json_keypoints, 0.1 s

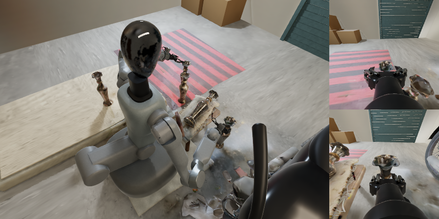R 614 -223 292, 85 12 -51, 14 -99 0, 52. L 714 570 439, 86 -3 -50, -3 -100 0, 96. Camera -247 -588 1479, 35 53 -78, 84 -55 0
{"right": {"points": [511.5, -237.6, 353.4, 608.6, -187.5, 292.0, 618.7, -258.8, 292.2]}, "left": {"points": [610.6, 573.5, 499.0, 712.2, 511.9, 438.5, 716.2, 627.9, 438.5]}}

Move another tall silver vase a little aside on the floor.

{"right": {"points": [512.5, -238.8, 351.1, 612.8, -209.1, 290.3, 617.2, -240.1, 290.4]}, "left": {"points": [610.7, 573.3, 499.1, 712.3, 511.6, 438.7, 716.3, 627.7, 438.6]}}
